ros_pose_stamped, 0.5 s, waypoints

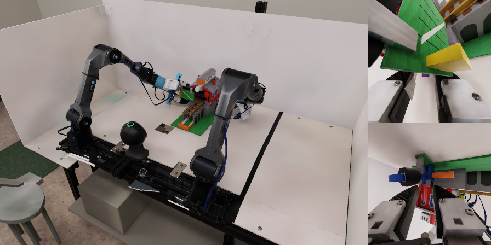R 492 -146 221, 50 69 -53, -86 49 -17, 32. L 487 41 192, 48 -72 -50, -71 2 -71, 37. Camera -543 -509 840, 71 40 -57, 49 -87 0
right_pose: {position: {x: 0.4916, y: -0.1459, z: 0.2210}, orientation: {x: -0.475, y: 0.733, z: 0.178, w: 0.453}}
right_gripper: {position: 0.0321}
left_pose: {position: {x: 0.4870, y: 0.0407, z: 0.1918}, orientation: {x: 0.493, y: -0.713, z: 0.498, w: 0.005}}
left_gripper: {position: 0.0372}

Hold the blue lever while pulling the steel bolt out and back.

right_pose: {position: {x: 0.4935, y: -0.1482, z: 0.2200}, orientation: {x: -0.473, y: 0.733, z: 0.174, w: 0.457}}
right_gripper: {position: 0.0320}
left_pose: {position: {x: 0.4855, y: 0.0372, z: 0.1927}, orientation: {x: 0.491, y: -0.713, z: 0.500, w: 0.006}}
left_gripper: {position: 0.0362}
